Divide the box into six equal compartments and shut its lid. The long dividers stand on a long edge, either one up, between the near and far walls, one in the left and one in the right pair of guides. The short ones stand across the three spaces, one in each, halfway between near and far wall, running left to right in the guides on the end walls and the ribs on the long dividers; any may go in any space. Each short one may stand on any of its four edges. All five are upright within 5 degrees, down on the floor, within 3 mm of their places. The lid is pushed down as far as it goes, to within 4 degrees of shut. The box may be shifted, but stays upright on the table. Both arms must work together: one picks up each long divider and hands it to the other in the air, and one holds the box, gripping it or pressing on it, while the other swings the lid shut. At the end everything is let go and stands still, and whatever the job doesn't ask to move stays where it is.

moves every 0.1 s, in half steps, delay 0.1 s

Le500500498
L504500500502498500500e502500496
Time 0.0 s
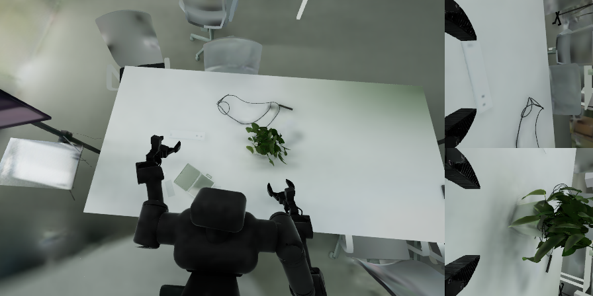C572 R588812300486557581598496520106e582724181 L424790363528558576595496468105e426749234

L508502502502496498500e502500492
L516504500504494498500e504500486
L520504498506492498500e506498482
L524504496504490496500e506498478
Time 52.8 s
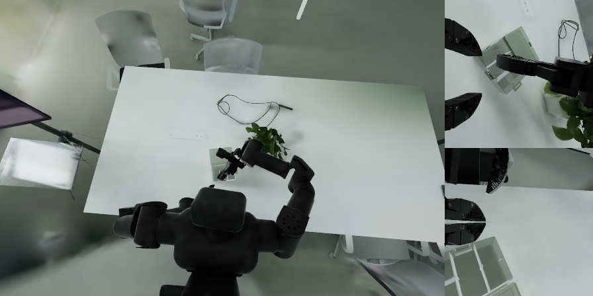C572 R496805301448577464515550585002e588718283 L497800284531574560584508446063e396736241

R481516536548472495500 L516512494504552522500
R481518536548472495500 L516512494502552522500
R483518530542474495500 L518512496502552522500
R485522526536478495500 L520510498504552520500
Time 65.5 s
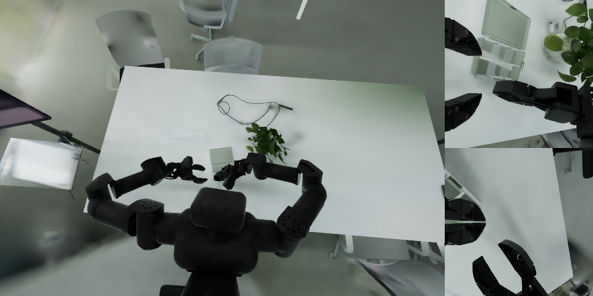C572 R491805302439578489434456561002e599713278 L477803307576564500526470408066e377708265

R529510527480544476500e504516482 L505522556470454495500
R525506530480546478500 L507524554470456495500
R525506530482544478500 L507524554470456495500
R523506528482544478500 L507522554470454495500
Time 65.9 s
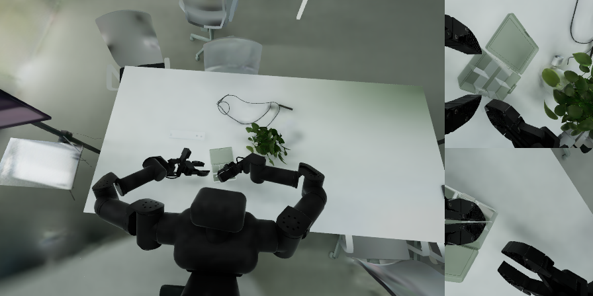C572 R498808308451587496453478585002e599716276 L479808319577563511551449431069e381714266

R523506530480544478500 L507522554470456495500e526536499
R519510528482540480500 L507522554470456495505e528538499
R519514528486536482500 L507522556470454493505
R512522518490524488500 L507522554470456493506
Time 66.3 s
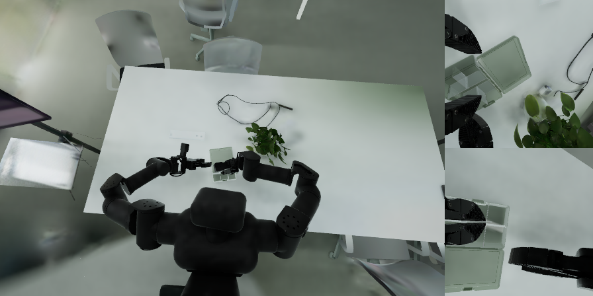C572 R503810313464593496480496598002e594719279 L480812330574563523567434465072e386721267

R508528512494514492500 L507522552468456495500
R506520504498506496500 L507522554470454495500
R502508502 L509522556470454493500
L507520550472458493500
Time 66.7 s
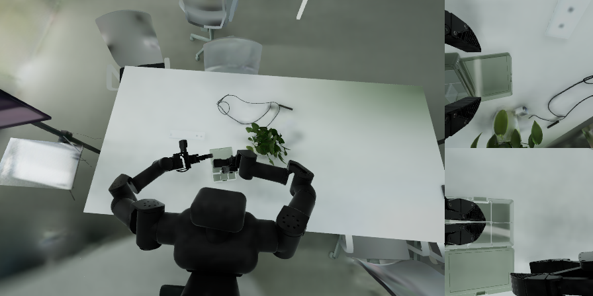C572 R504814315468594496488500599002e590721279 L481818341567567531569428505076e393727268

L505516550474462495500
L505512538482472496500
L505506526490480496500e524520498
L500502514494490498500
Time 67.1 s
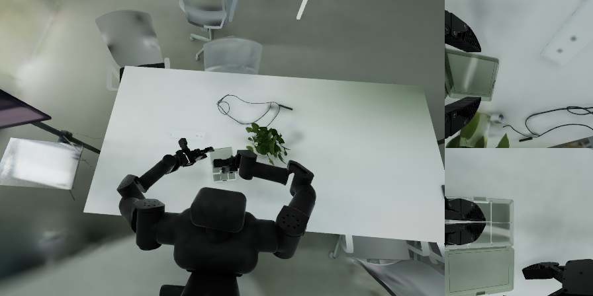C572 R504814315468594496488500599002e590721279 L482821349562570535562429533076e399732269

L500502504
hold
L502498502
L502496502
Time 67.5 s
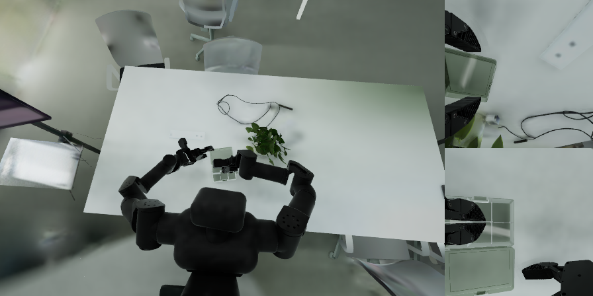C572 R504814315468595496489500599002e590721279 L482822350561571536561430536076e400733269

L502496502
L502498502
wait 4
R502502500
R504504500
R504508500
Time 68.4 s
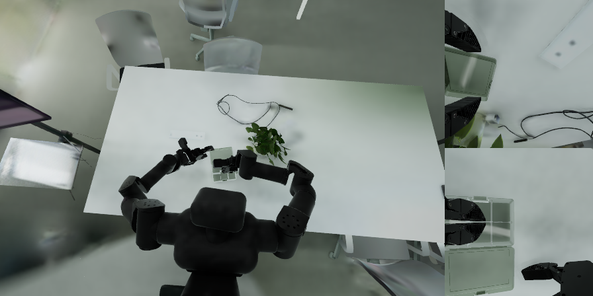C572 R504814315467594496488500599002e590721279 L482822350561571536561429536076e401733269

R504512500
R502512498
R500510498
R498508498
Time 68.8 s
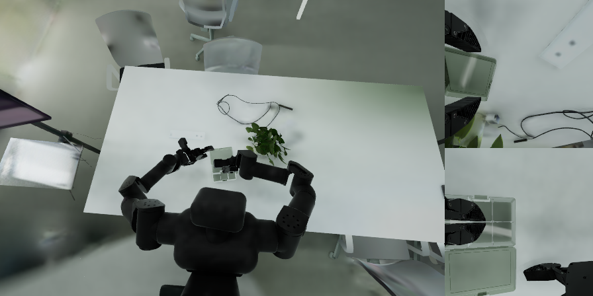C572 R505816315468595496489500599002e589722279 L482822350561571536561429536076e401733269

R500508498
R498508498
R496506498
R494506496
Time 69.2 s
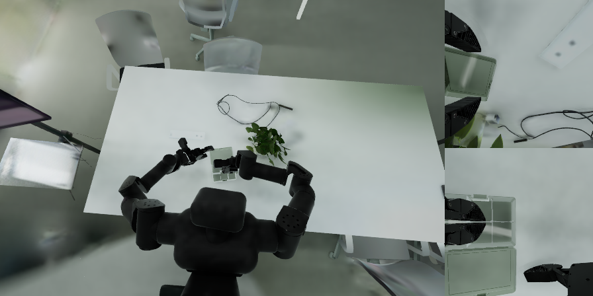C572 R504817315468595496489500599002e589722279 L482822350561571536561429536076e401733269

R492506496
R496506496
R500504498
R502504498
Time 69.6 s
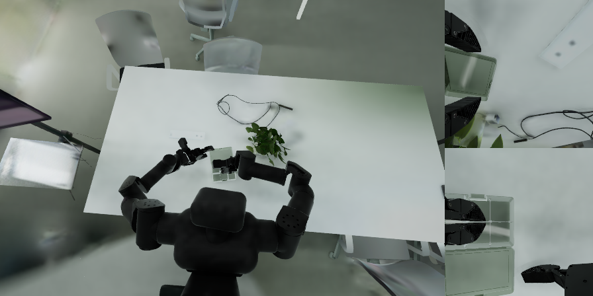C572 R503818315467594496488500599002e588723279 L482822350561571536561429536076e401733269

R502504498
R502504498
R502504498
R502504498
R504504498
R504504498
R502504496
R502504496
R504502498
R504502498
R506506498498500502500
R510510500498500506500
R512514500498500508500
R514518498498502506500
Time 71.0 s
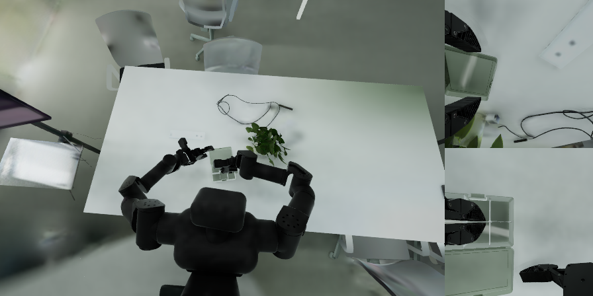C572 R503818316464593496487499599002e589723278 L482822350561571536561429536076e401733269

R514522498498502504500
R514526496498502502500
R514530494
R512534492
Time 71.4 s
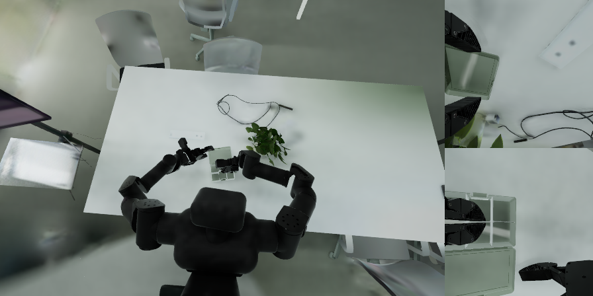C572 R503819316459591496487499599002e591723276 L482822350561571536561429536076e401733269

R500500500500500500500
R500500500
R490492510
R500502506
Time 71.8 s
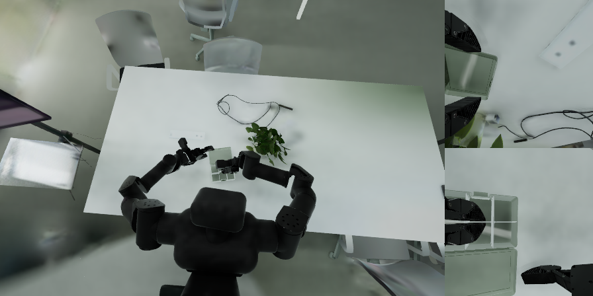C572 R504821316460592496487499599002e590724276 L482822350561571536561429536076e401733269

R496498502
R496496502
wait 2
R498492500
R500488500
